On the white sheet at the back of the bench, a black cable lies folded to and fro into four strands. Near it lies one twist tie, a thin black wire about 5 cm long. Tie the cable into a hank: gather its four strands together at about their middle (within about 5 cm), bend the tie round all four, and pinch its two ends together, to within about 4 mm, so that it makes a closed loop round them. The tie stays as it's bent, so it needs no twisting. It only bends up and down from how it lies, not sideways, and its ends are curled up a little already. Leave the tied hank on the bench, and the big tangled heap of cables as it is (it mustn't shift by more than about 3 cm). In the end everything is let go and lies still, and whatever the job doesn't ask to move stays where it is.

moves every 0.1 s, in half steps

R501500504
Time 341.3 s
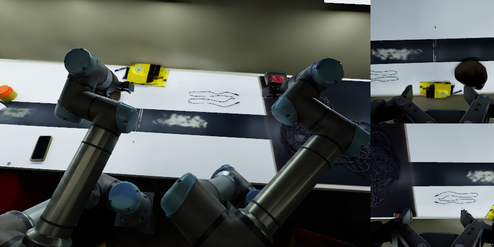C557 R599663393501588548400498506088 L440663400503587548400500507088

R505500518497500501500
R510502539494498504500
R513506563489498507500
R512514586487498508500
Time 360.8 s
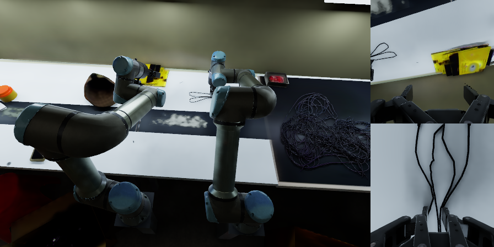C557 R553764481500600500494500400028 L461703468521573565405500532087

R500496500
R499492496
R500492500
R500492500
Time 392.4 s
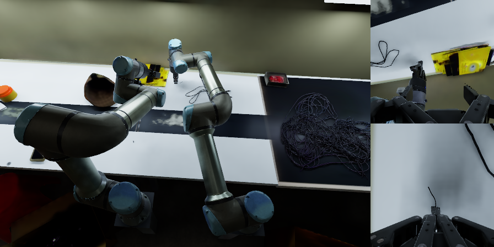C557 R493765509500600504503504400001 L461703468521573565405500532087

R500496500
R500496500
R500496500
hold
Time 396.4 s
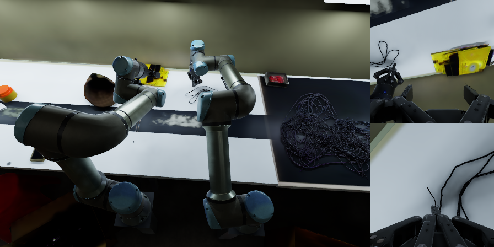C557 R526758496500600501566501425001 L461703468521573565405500532087

R573494444500452500500
R570494441500454500500
R564496439502456501500
R558496439500460500500
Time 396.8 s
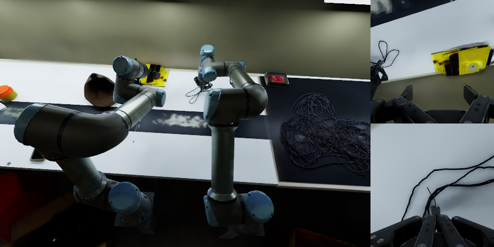C557 R538758485499600501585501447001 L461703468521573565405500532087

R553498441500462500500
R545498445500466500500
R539500452502470501500
R529498461502476501500
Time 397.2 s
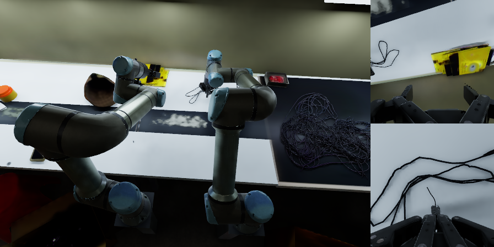C557 R546759475499600500594501466001 L461703468521573565405500532087

R522498469502482501500
R514496483500490500500
R506496494
R500496500
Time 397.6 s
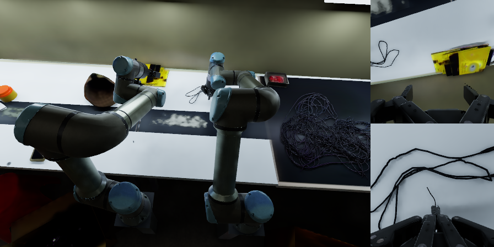C557 R548759471499600500596501472001 L461703468521573565405500532087

R501496503
R501496503
R501496503
R501496503
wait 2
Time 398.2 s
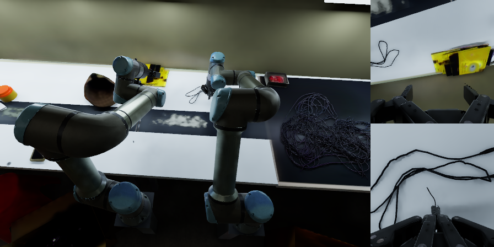C557 R548758472499600500596501472001 L461703468521573565405500532087

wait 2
R500504500
R500508500
R500510500
R499514496
R499514496
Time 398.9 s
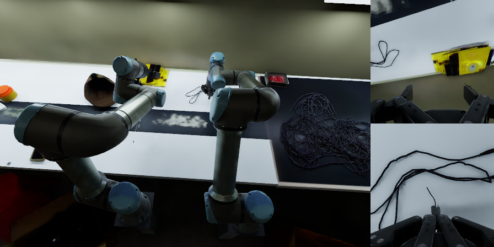C557 R548759472499600501596502472001 L461703468521573565405500532087

R499514496
R499512497
R499512497
R499514496
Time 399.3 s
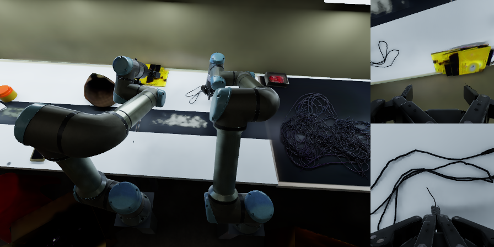C557 R548760472499600501596502472001 L461703468521573565405500532087

R499514496
R499514496
R499512497
R499512496
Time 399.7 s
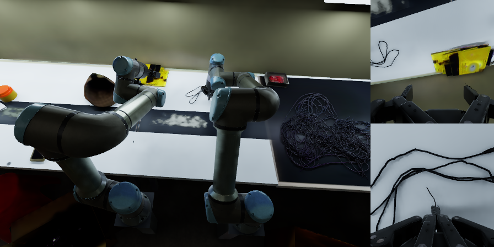C557 R548761472499600501596502472001 L461703468521573565405500532087

R499512496
R499512497
R499514497
R499514497
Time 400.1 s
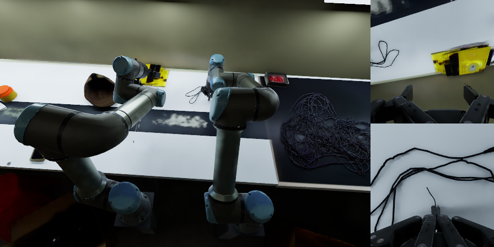C557 R548762472499600501596502472001 L461703468521573565405500532087

R499510497
R499508496
R499506496
R499506496
R499504497
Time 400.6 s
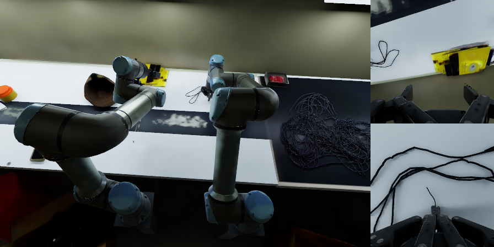C557 R548763472499600500596501472001 L461703468521573565405500532087

R501504498
hold
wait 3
R500504500
R500506500
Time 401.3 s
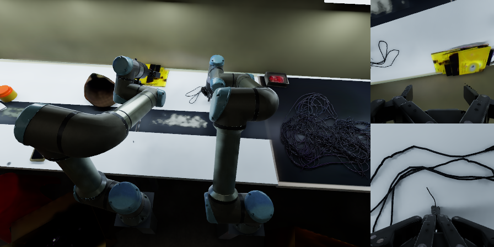C557 R548763472499600500596501472001 L461703468521573565405500532087

R500506500
hold
hold
hold
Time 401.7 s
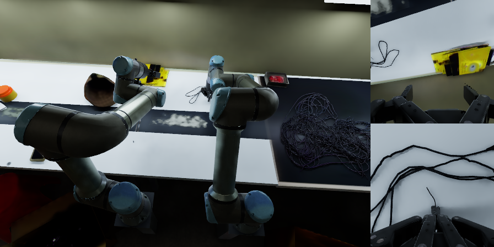C557 R548764472499600500596501472001 L461703468521573565405500532087

R500500500500500500514
R500500500500500500510
R500500500500500500509
hold
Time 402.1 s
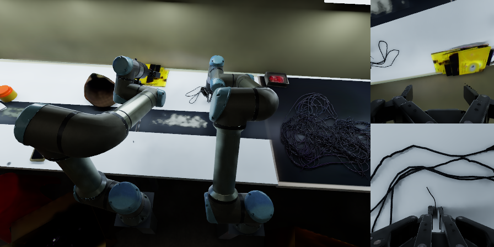C557 R548764472499600500596501472011 L461703468521573565405500532087

hold
hold
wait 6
R500500500500500500512
R500500500500500500512
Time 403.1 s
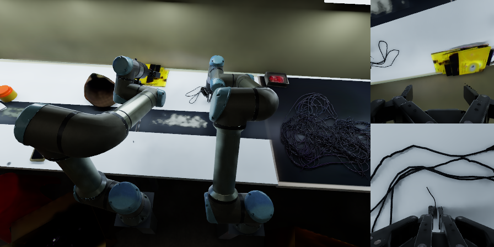C557 R548764472499600500596501472016 L461703468521573565405500532087

R500500500500500500512
hold
hold
hold
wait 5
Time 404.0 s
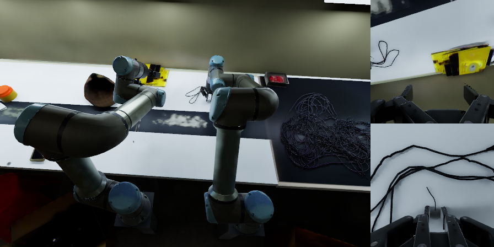C557 R548764472499600500596501472022 L461703468521573565405500532087

R500492500500500500518
R500484500500500500518
R500476500500500500538
R499468504502500501526
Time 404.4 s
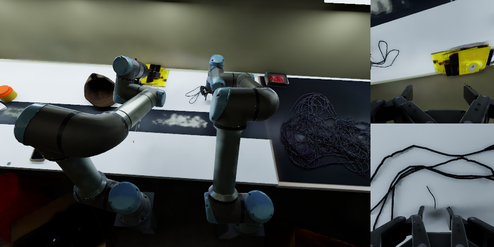C557 R548762471499600500596501472045 L461703468521573565405500532087

R499476504502500501520
R499484502502500501511
R501492503
R501494503
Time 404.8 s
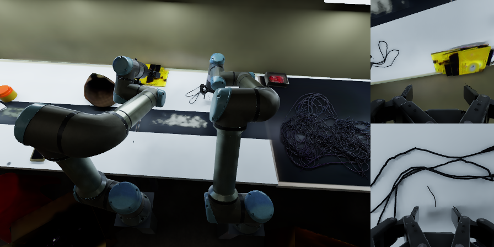C557 R548760471499600500596502472060 L461703468521573565405500532087

R501496503
R499496502
R499496502
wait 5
R499500502500502500500
R499500508500508500500
R499500516498518499500
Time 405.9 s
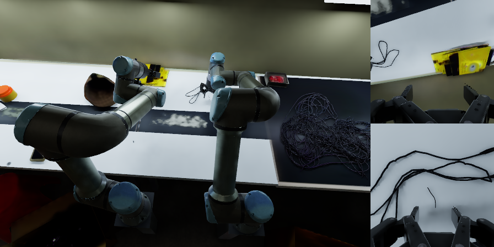C557 R548759473498600501595502469060 L461703468521573565405500532087

R497504522498528499500
R495506528498538499500
R493506534498544499500
R493506540498550499500
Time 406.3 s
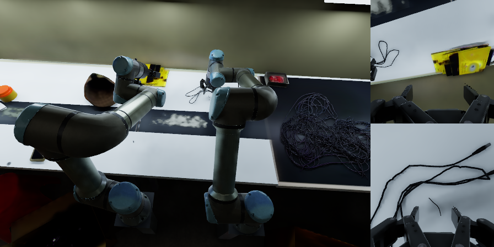C557 R548759478499600501585501447060 L461703468521573565405500532087

R493506542498554499500
R493508542498558499500
R492508544498560499500
R490508543498560499500
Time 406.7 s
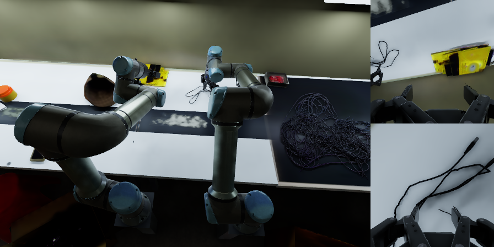C557 R546759487499600501560501420060 L461703468521573565405500532087

R491508541498558499500
R492508539498556499500
R493510535498554499500
R492510531498550499500
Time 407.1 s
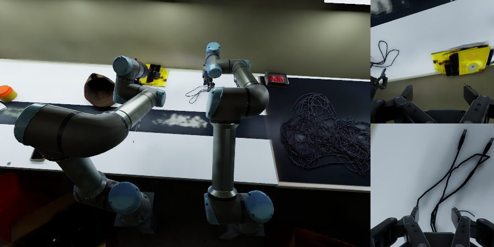C557 R545759494499600500529500404060 L461703468521573565405500532087

R492510525498542499500
R493508521498534499500
R495508515498526499500
R495508509498516499500
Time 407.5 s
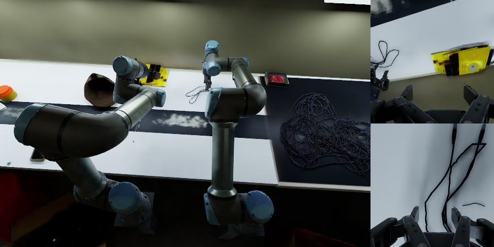C557 R544760498500600500508500400060 L461703468521573565405500532087

R497508501500506500500
R498506499
R499506497
hold
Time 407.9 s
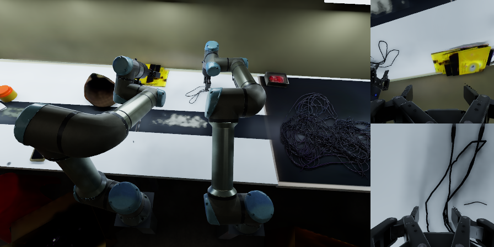C557 R544760498500600500507500400060 L461703468521573565405500532087

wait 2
R501506498498500499494
R501508496498500499494
R501512496500500500494
R501512496
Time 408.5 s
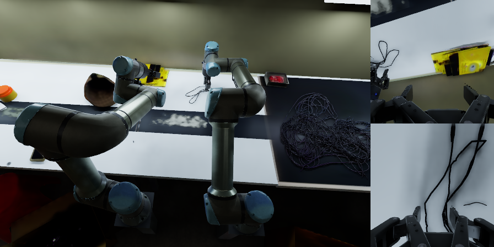C557 R544762498500600500507500400054 L461703468521573565405500532087

R501512498
hold
R502504501
R501508498
R501508498
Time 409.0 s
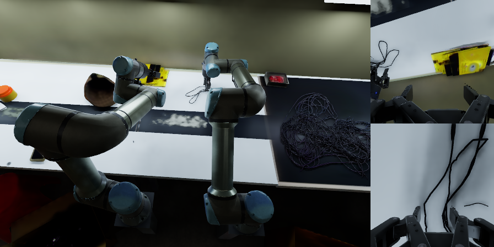C557 R544763497500600500507500400054 L461703468521573565405500532087

R501510498
R502510501
R502510501
R503512499
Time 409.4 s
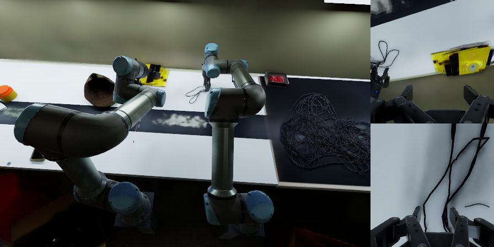C557 R544764497500600500507500400054 L461703468521573565405500532087

R502510501
R501510498
R501510498
R500510500
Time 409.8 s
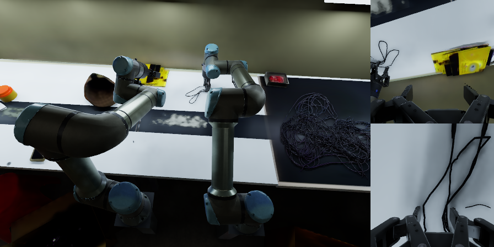C557 R544764497500600500507500400054 L461703468521573565405500532087

R502508501
R500508500
R502504501
R502504501
R500504500
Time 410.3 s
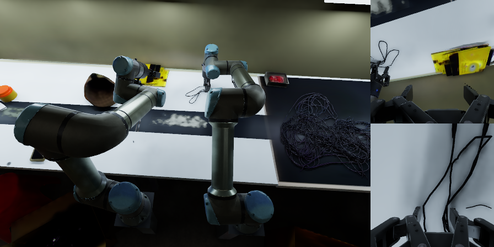C557 R544765497500600500507500400054 L461703468521573565405500532087

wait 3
R500500500
R500498500
hold
hold
R500498500500500500495
R500496500501500498495
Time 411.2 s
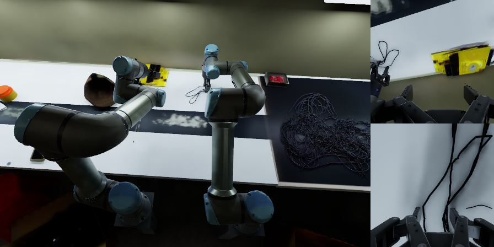C557 R544765497500600500507500400052 L461703468521573565405500532087

R500496500501500498495
hold
R498498499500500500494
R498498499500500500494
